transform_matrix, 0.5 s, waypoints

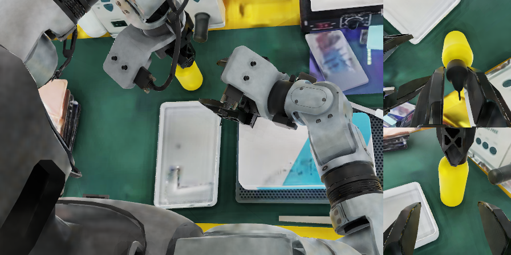R 264 -47 50, 33 88 -33, 94 -35 -2, 56. L 290 -4 86, 0 0 -100, 64 77 0, 20. Camera 1 -196 698, 28 25 -93, 10 -97 -23
right matrix: 0.133 0.935 0.329 0.264 0.306 -0.354 0.884 -0.047 0.943 -0.017 -0.333 0.050; gripper: 0.056
left matrix: -0.771 0.637 0.001 0.290 0.637 0.771 -0.004 -0.004 -0.003 -0.002 -1.000 0.086; gripper: 0.020

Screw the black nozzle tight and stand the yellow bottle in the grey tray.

right matrix: 0.127 0.932 0.340 0.260 0.294 -0.363 0.884 -0.072 0.947 -0.013 -0.320 0.079
left matrix: -0.770 0.638 -0.002 0.253 0.638 0.770 0.002 -0.009 0.003 0.000 -1.000 0.130; gripper: 0.000
